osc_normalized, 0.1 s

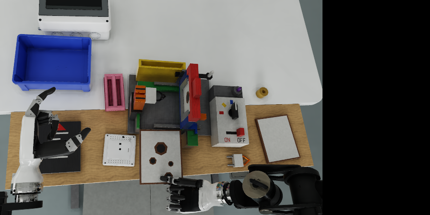R 182 82 57, 74 67 -2, -2 -1 -100, 10, tips -109 120 150, -122 157 165, -106 114 121, -122 112 104, -143 110 95. L 316 287 221, 57 -76 31, 79 62 5, 96, tips 45 84 183, 45 208 189, 52 125 145, 71 129 131, 93 133 126. Camera 153 203 774, 29 -17 -94, -4 -98 17

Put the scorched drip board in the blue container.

[-0.015, 0.002, 0.000, 0.000, 0.000, 0.000, 1.00, 0.000, 0.000, 0.000, 0.000, 0.000, 0.000, 0.000, 0.000, 0.000, 0.000, 0.000, 0.000, 0.000, 0.000, 0.000, 0.000, 0.000, 0.000, 0.000, 0.000, 0.000, -1.00, 0.000, 0.000, 0.000, 0.000, 0.000, 0.000, 0.000, 0.000, 0.000, 0.000, 0.000, 0.000, 0.000, 0.000, 0.000]
